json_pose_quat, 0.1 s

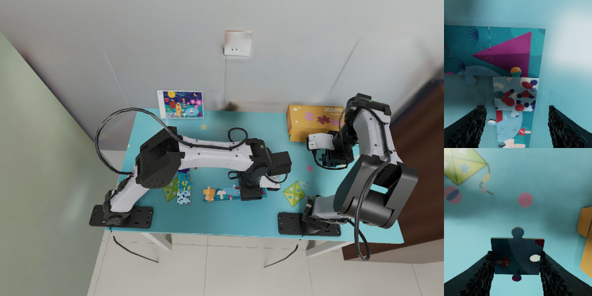R 193 -373 107, -1 0 -100, 100 -9 -1, 44. L 100 -105 32, 0 1 -100, -99 -14 0, 61. Camera -195 -25 826, 50 1 -87, 4 -100 1
{"right": {"position": [0.193, -0.373, 0.107], "rotation": [0.004, -0.737, -0.675, 0.005], "gripper": 0.044}, "left": {"position": [0.100, -0.105, 0.032], "rotation": [0.003, -0.755, 0.656, 0.004], "gripper": 0.061}}

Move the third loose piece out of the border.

{"right": {"position": [0.192, -0.373, 0.107], "rotation": [0.005, -0.737, -0.675, 0.006], "gripper": 0.031}, "left": {"position": [0.102, -0.109, 0.028], "rotation": [0.002, -0.753, 0.658, 0.003], "gripper": 0.060}}
